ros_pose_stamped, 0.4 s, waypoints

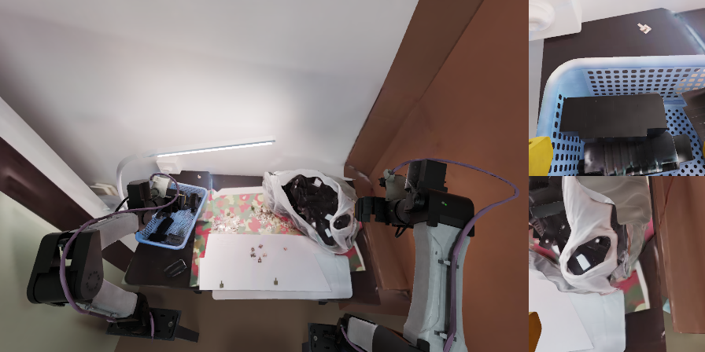R 277 -360 307, 47 -2 -88, -3 -100 0, 94. L 416 343 96, 79 -7 -61, -12 -99 -4, 85. Camera -58 -58 851, 63 4 -78, 8 -100 2
right_pose: {position: {x: 0.2772, y: -0.3602, z: 0.3070}, orientation: {x: 0.970, y: -0.012, z: 0.243, w: 0.005}}
right_gripper: {position: 0.0944}
left_pose: {position: {x: 0.4161, y: 0.3429, z: 0.0960}, orientation: {x: 0.896, y: -0.061, z: 0.440, w: 0.009}}
left_gripper: {position: 0.0849}

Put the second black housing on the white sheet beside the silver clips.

right_pose: {position: {x: 0.2772, y: -0.3601, z: 0.3071}, orientation: {x: 0.970, y: -0.012, z: 0.243, w: 0.005}}
left_pose: {position: {x: 0.4466, y: 0.3491, z: 0.0973}, orientation: {x: 0.894, y: -0.061, z: 0.445, w: 0.009}}
left_gripper: {position: 0.0843}
